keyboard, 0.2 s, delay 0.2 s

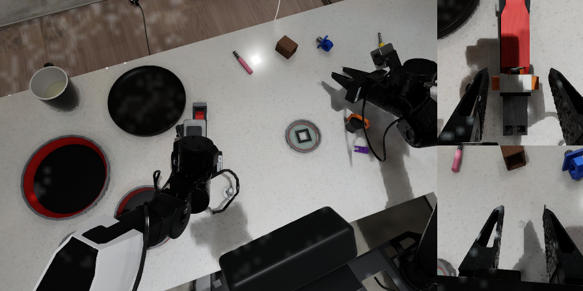R 301 641 399, -55 43 72, 83 24 50, 34. L -45 649 213, -1 71 71, 100 0 1, 53. Camera 718, 0 95 32, 100 0 0

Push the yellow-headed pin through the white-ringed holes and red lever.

R> d18 f4 w8 e4 l2
